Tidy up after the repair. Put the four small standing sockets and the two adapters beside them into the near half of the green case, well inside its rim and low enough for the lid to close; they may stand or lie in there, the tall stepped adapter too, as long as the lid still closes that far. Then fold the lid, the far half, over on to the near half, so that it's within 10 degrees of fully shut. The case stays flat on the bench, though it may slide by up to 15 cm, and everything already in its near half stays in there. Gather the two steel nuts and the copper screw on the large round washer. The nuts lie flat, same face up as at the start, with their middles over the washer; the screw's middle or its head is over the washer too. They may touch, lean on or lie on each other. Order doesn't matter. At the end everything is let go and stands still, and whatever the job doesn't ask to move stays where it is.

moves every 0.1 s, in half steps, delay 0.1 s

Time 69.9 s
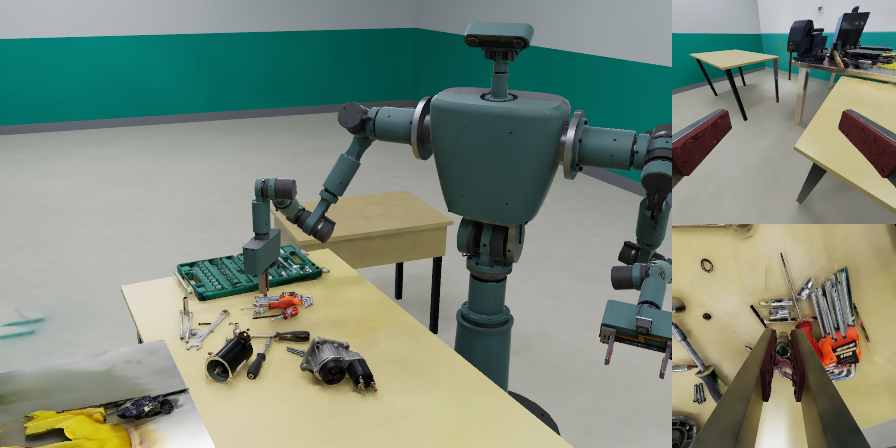C520 R451700671500600499520501598009e474666729 L638672525453526416413500549086e705675647 E500539

R502500627503444501492
R504500626500444500492
R503500629502446499492
R503500629502446499492
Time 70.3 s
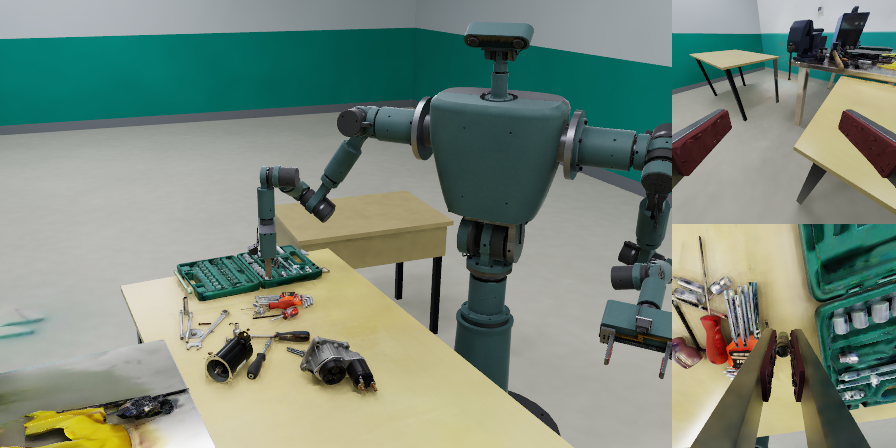C520 R451700699500600500476500597009e478657760 L637672525453526416413500549086e705675647 E500539

R505500628500444500492
R503512622502448499492
R503526613502450499492
R505538566502472499492
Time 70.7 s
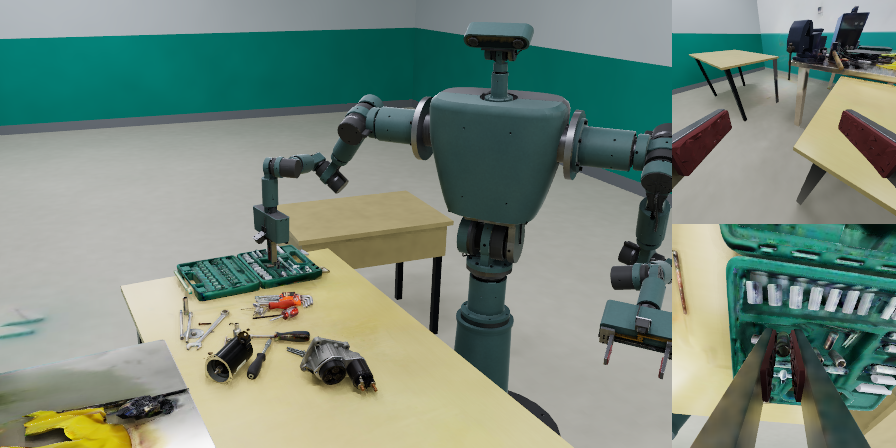C520 R451702724500600499437501578009e488644783 L637672525453526416413500549086e704675647 E500539

R504548523502492499492
R500536504e494474515
R500522500e482462517
R501510502500500500514
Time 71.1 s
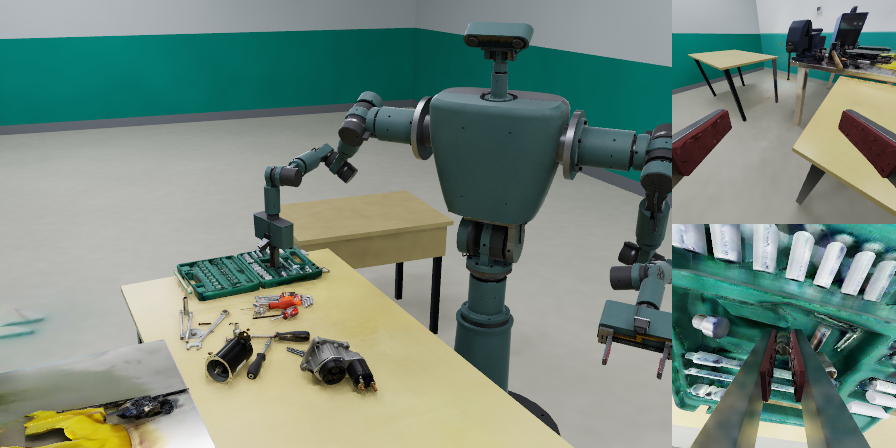C520 R451710728500600500435501576009e493639788 L636672524452526416413500549086e704675647 E500539

R498502501500502500507
Re488480507
Re490480506
hold
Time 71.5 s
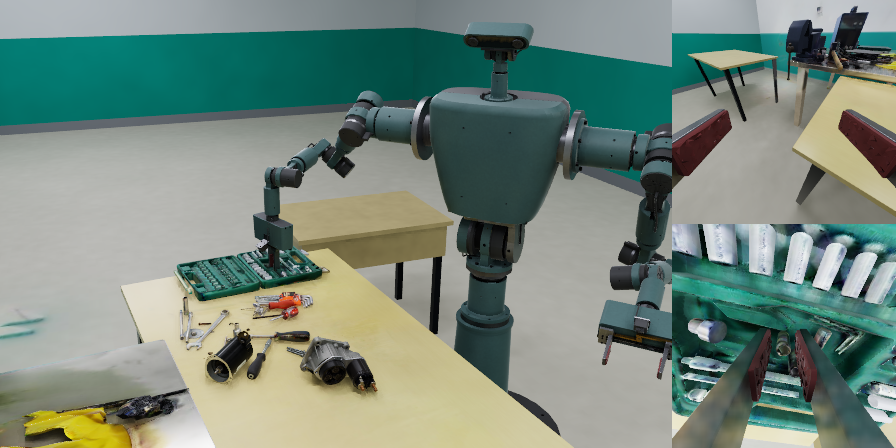C520 R451710728500600500436500577017e491636790 L636672524452526416413500549086e704675647 E500539

hold
hold
hold
R500482500
R502462499
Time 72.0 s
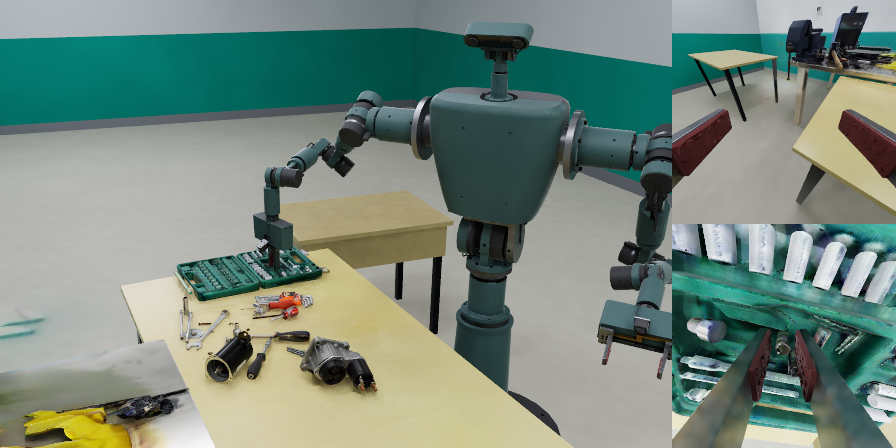C520 R452709728501600499436501576016e490634790 L636672524452526416413500549086e704675647 E500539

R494444464494502510500
R488432429487506521500e474490494
R483458397484508525516e458516471
R482490377484506525516
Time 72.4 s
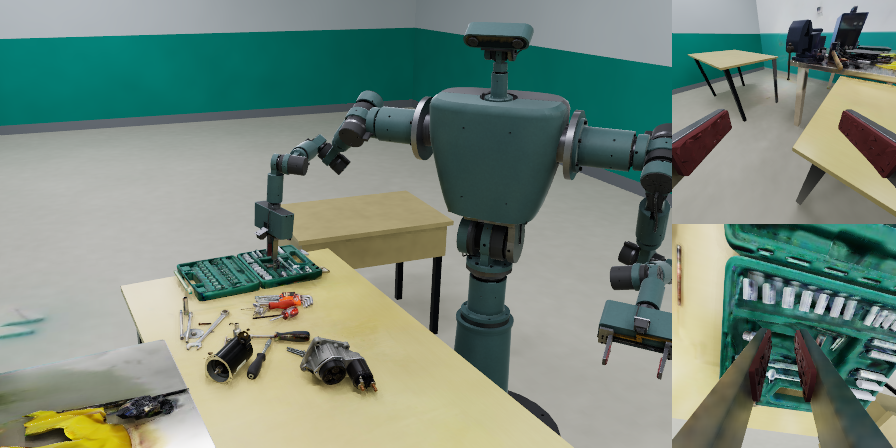C520 R449698715488599493440498580027e485636786 L636672524452526416413500550086e704675647 E500539

R479498369483506523505
R475496365482508526500
R477496366482508526500
R480496367484508525500
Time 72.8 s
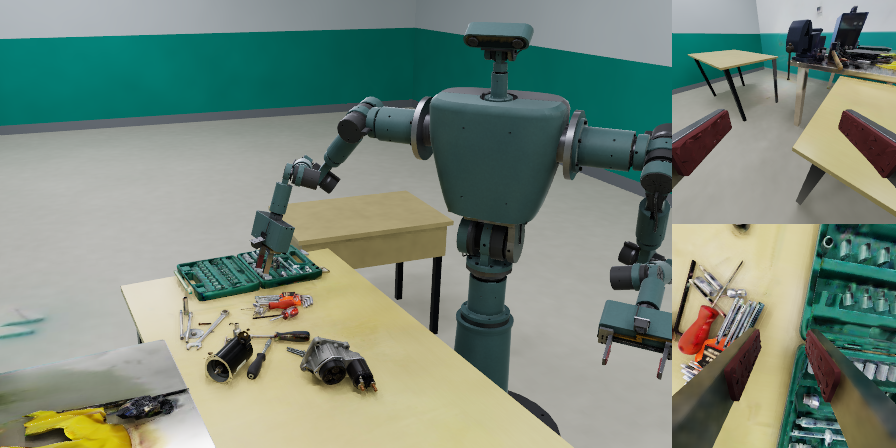C520 R445697690471594483444498583032e477647772 L636672524452526416413500549086e704675647 E500539

R480496367484508525500
R480496367481506524500
R482498366481506524500
R482498366484508525500e519550386
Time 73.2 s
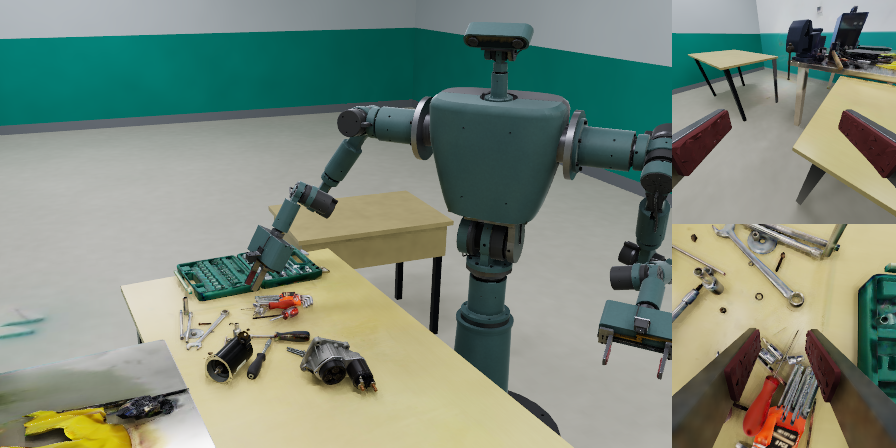C520 R440697658451583474451498587032e475662746 L636672524452526416413500549086e704675647 E500539

R482500370484508525500e523542391
R485502375483508523500
R492520420489504513500
R496534461496500505500
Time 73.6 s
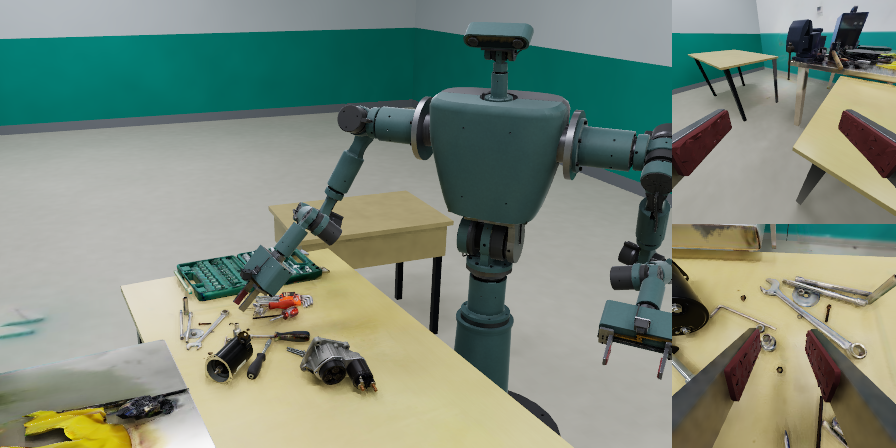C520 R438698632438571467454502589032e479669728 L637672525453526416413500549086e704675647 E500539

R498532488
R500522500
R501510502
hold
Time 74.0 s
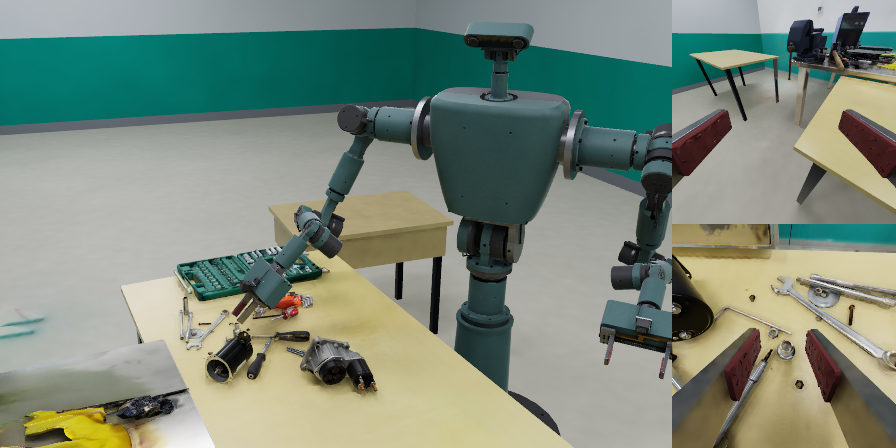C520 R437703631437570468455501589032e479670725 L637672525453526416413500549086e705675647 E500539

hold
hold
R496516500500502500500
R492532502
R497530502
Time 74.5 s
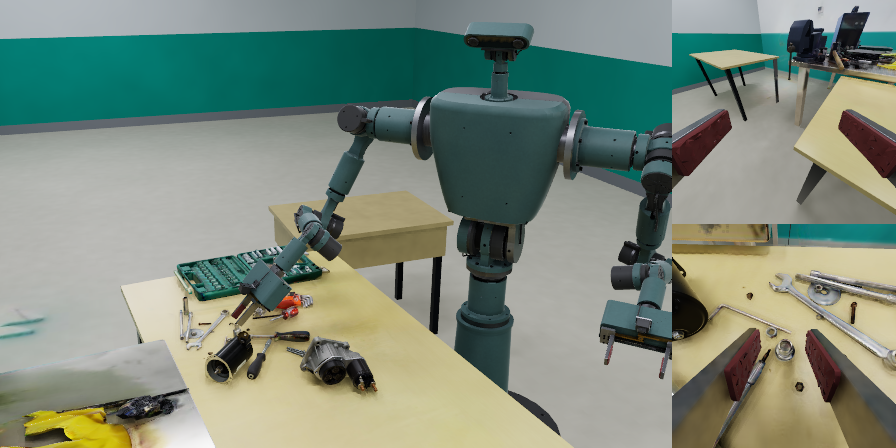C520 R436706631436570468456501590032e480670726 L637672525453526416413500549086e705675647 E500539

R500524500
R500512500500502500468
R500502500500502500468
R500500500500500500483
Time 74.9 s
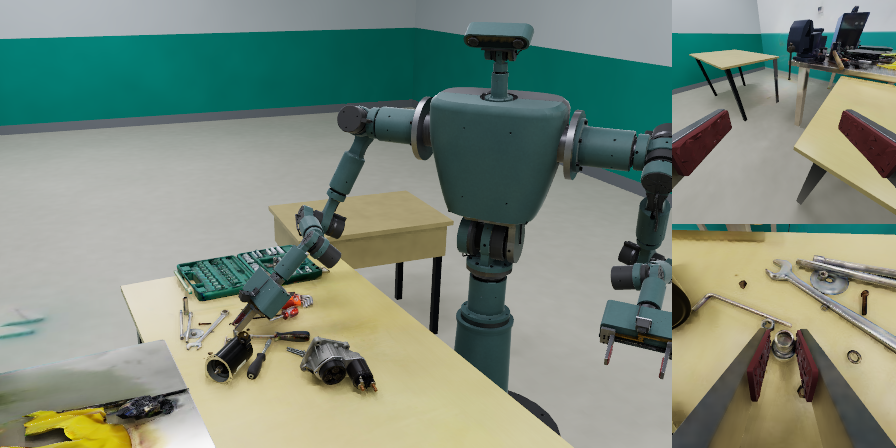C520 R436710631436570469457501590015e481670726 L637672525453526416413500549086e705675647 E500539

R500500500500500500486
R500500500500500500486
R500500500500500500486
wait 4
R500484500
R501466502
R507454537510500481490
